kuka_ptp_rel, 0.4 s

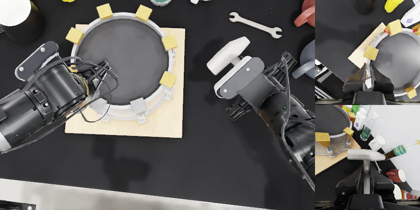R joints 23 73 -43 -12 13 -24, 333 -163 165, 72 31 -63, 66 -60 45, 16. L joints -45 88 -69 15 66 -95, 268 130 137, 26 6 -96, 71 -69 15, 9. Camera 101 -26 800, 22 2 -97, 8 -100 0

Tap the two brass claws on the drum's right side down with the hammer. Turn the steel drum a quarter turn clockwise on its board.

R: PTP_REL {A1 -1.82, A2 7.28, A3 -9.38, A4 -1.42, A5 15.83, A6 23.40}
R: GRIP(0.0)
L: GRIP(0.0)
